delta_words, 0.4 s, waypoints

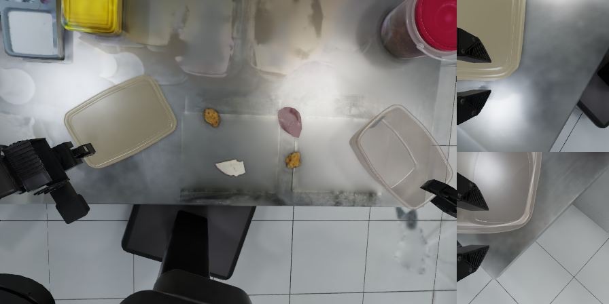R 591 774 -184, -11 99 13, 65 17 -74, 47. L -310 847 -86, 0 100 0, -89 0 -45, 37. Camera 865, 8 99 -10, 100 -8 0

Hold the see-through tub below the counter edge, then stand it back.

R left 1 down 3 away 1 tipaway 0 close 47 L up 1 near 1 tipaway 0 close 37
